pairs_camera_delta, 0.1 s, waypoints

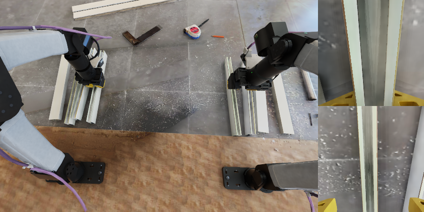R 309 -74 538, 3 22 98, 100 6 -4, 55. L -270 -92 622, 1 39 92, 100 2 -2, 18. Camera 573, -2 -34 -94

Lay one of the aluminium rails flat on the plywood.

R: position x=+0 y=+1 z=+0 rotation rx=-0.3 ry=-0.4 rz=-0.2 grip=-1 | L: position x=+0 y=-8 z=-6 rotation rx=+2.4 ry=+0.6 rz=+0.1 grip=-18
